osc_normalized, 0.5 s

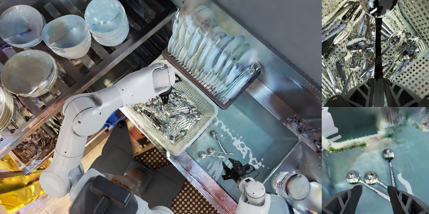R 353 -427 181, 38 45 -81, 77 -64 0, 37. L 509 21 337, 9 -5 -100, 83 56 4, 10. Camera 233 -88 1367, 19 9 -98, 45 -89 0

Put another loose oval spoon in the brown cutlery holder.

[0.000, 0.000, 0.000, 0.000, 0.000, 0.000, 0.10, -0.003, 0.112, 0.066, 0.021, 0.004, -0.059, 1.00]
